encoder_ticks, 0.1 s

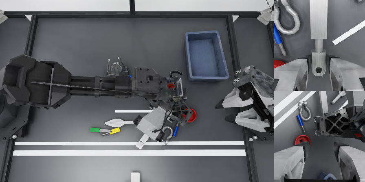R joints 8 -42 42 0 55 -43, -47 -214 259, -10 60 -80, 62 66 42, 34. L joints 1 50 -42 -4 82 127, -9 -97 57, -7 1 -100, 59 81 -3, 20. Camera -130 -14 704, 29 1 -96, 0 -100 -1
2140,1569,2524,2052,2675,1555,34,2057,2622,1565,2003,2985,3498,20

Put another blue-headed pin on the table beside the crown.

2140,1569,2524,2052,2675,1555,34,2060,2650,1562,2004,2983,3545,0
